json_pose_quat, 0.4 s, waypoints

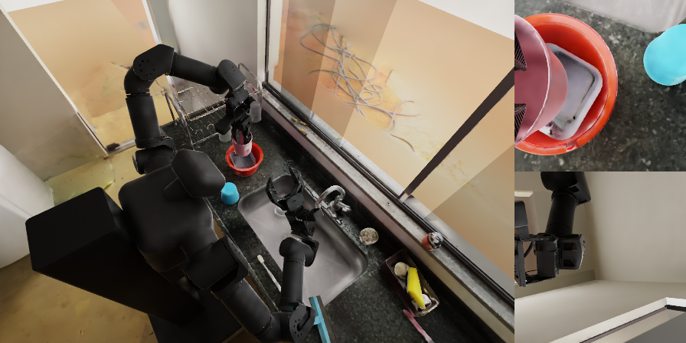R 367 -34 430, 5 77 64, 99 6 -15, 95. L 371 230 316, 2 0 -100, -34 94 -1, 31. Camera -12 -460 1181, 33 49 -81, 83 -56 0
{"right": {"position": [0.367, -0.034, 0.430], "rotation": [0.680, -0.339, -0.259, -0.596], "gripper": 0.095}, "left": {"position": [0.371, 0.230, 0.316], "rotation": [0.010, -0.173, 0.985, -0.004], "gripper": 0.031}}

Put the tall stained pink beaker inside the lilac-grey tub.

{"right": {"position": [0.366, -0.034, 0.430], "rotation": [0.681, -0.337, -0.258, -0.596], "gripper": 0.094}, "left": {"position": [0.368, 0.226, 0.291], "rotation": [0.008, -0.174, 0.985, -0.004], "gripper": 0.072}}
